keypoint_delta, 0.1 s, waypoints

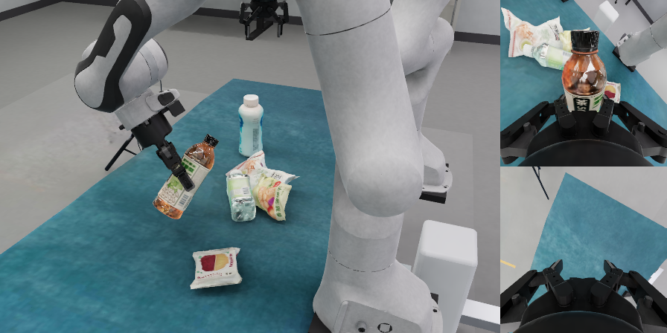R 41 428 1483, 0 100 0, 100 0 7, 85. L -136 569 882, 52 83 -23, 21 -38 -90, 62. Camera 689, 0 52 86, 100 0 0

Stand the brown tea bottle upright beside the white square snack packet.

R500500500495500499504500500 L477510473511492525546459458
